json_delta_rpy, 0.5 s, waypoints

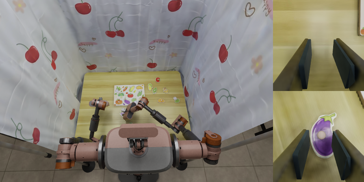R 378 118 46, 17 46 -87, 94 -34 0, 27. L 448 308 91, 34 0 -94, 0 -100 0, 25. Camera -122 6 1382, 48 0 -88, -2 -100 -1

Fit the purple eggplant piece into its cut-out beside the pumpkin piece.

{"right": {"position": {"x": 6.4, "y": 14.2, "z": -25.2}, "rotation": {"roll": -0.2, "pitch": 0.0, "yaw": 0.0}}, "left": {"position": {"x": 0.2, "y": 0.0, "z": 0.0}, "rotation": {"roll": 0.0, "pitch": 0.0, "yaw": -0.1}, "grip": 0.33}}
